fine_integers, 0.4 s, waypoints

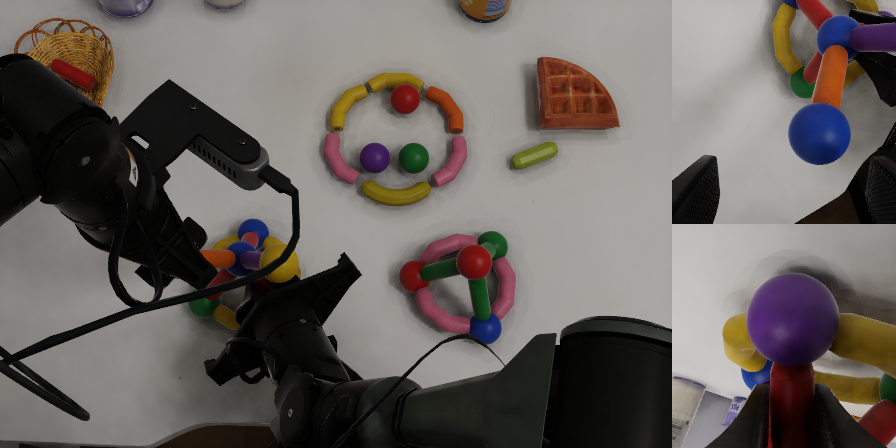R 222 82 49, 68 30 -67, -59 77 -25, 17. L 216 163 205, 9 -3 -100, -63 -78 -4, 63. Camera -2 4 805, 36 1 -93, 2 -100 -1
22154,8219,4942,-8552,21415,409,1702,21589,16264,20460,-29542,10412,-1460,6344

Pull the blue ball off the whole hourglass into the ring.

22154,8239,4949,-8554,21422,424,456,21161,15033,16141,-30047,9946,-1603,6424
